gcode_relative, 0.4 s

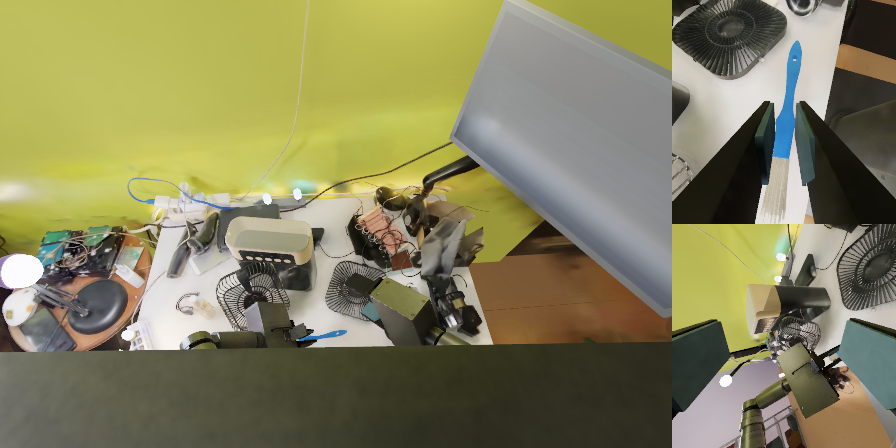R 277 -48 254, 61 64 -47, -32 -34 -88, 82. L 246 72 58, 21 -58 -79, -94 -33 0, 15. Base. Camera 75 0 836, 53 0 -85, -1 -100 -1

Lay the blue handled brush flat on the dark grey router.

T2 G91 G1 X4.5 Y3.2 Z6.5 A0.8 B1.7 C-1.1 S0.0
